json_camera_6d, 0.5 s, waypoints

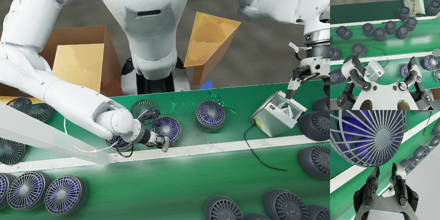R -6 146 636, 60 43 68, 79 -15 -60, 34. L 408 -26 430, 0 99 17, -100 0 -1, 121. Camera 724, 0 -43 -90
{"right": {"position": [-0.006, 0.146, 0.636], "rotation": [0.155, -0.889, 0.431, 0.786, -0.153, -0.599], "gripper": 0.034}, "left": {"position": [0.408, -0.026, 0.430], "rotation": [0.012, 0.172, -0.985, -1.000, 0.004, -0.012], "gripper": 0.121}}

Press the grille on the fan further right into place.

{"right": {"position": [-0.006, 0.142, 0.638], "rotation": [0.147, -0.894, 0.422, 0.791, -0.150, -0.593], "gripper": 0.035}, "left": {"position": [0.408, -0.026, 0.430], "rotation": [0.014, 0.178, -0.984, -1.000, 0.000, -0.015], "gripper": 0.121}}
